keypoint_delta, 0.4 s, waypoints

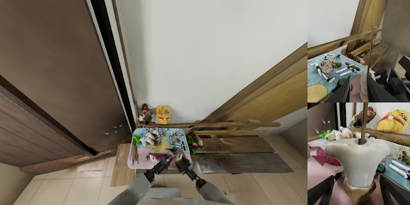R 222 910 194, -63 6 77, 77 1 63, 69. L 140 801 193, 82 6 57, 57 -8 -82, 24. Base. Camera 957, 0 70 72, 100 0 0

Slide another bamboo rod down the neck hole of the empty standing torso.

R496498499497496498504497503 L466479496490532513477538513 B500500500
